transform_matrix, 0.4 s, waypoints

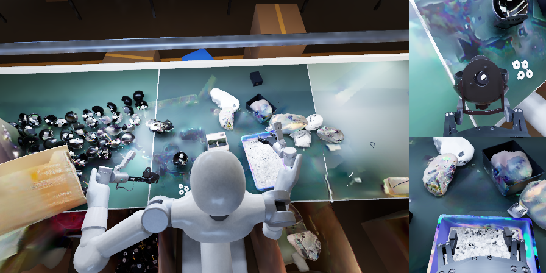R 458 -333 183, 79 19 -59, 25 -97 1, 71. L 239 394 121, 17 -52 -83, -35 -82 45, 59. Camera -110 46 1288, 47 -1 -89, -4 -100 -1
right matrix: 0.565 0.248 0.787 0.458 0.156 -0.969 0.194 -0.333 0.810 0.014 -0.586 0.183; gripper: 0.071
left matrix: 0.922 -0.347 0.170 0.239 -0.213 -0.824 -0.525 0.394 0.322 0.447 -0.834 0.121; gripper: 0.059

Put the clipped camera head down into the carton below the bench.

left matrix: 0.956 -0.106 0.274 0.212 0.130 -0.683 -0.719 0.399 0.264 0.723 -0.639 0.139; gripper: 0.018
